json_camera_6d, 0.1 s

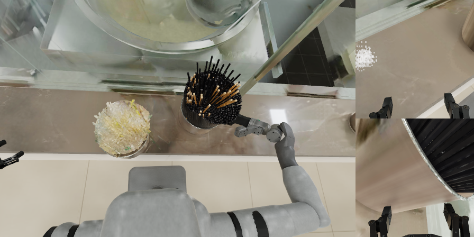R 232 -29 885, -81 -37 45, 10 -85 -52, 72. L -601 109 618, 33 -48 81, 87 49 -7, 72. Camera 875, 11 -31 -94
{"right": {"position": [0.232, -0.029, 0.885], "rotation": [-0.581, 0.376, -0.722, 0.100, -0.847, -0.522], "gripper": 0.072}, "left": {"position": [-0.601, 0.109, 0.618], "rotation": [0.361, -0.729, -0.582, 0.872, 0.485, -0.067], "gripper": 0.072}}

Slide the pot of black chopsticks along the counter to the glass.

{"right": {"position": [0.209, -0.028, 0.877], "rotation": [-0.550, 0.389, -0.740, 0.104, -0.847, -0.522], "gripper": 0.072}, "left": {"position": [-0.601, 0.109, 0.618], "rotation": [0.361, -0.729, -0.582, 0.872, 0.485, -0.067], "gripper": 0.072}}
